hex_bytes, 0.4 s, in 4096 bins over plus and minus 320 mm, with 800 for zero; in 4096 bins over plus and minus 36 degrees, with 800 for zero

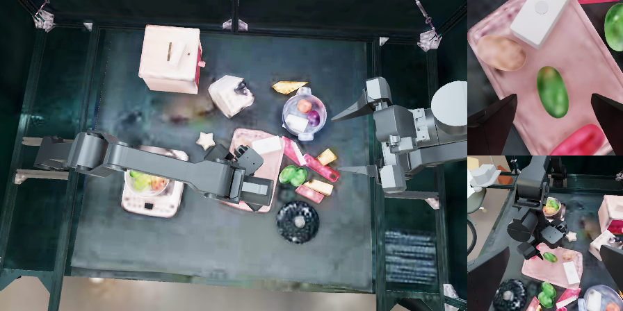R 191 561 133, -82 56 -6, -6 1 100, 86. L 30 865 122, 27 92 28, 71 0 -70, 69. Camera 925, 0 98 19, 100 0 0

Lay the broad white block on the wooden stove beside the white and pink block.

8038047FF80080F80C0008DC7ED80273783F979342
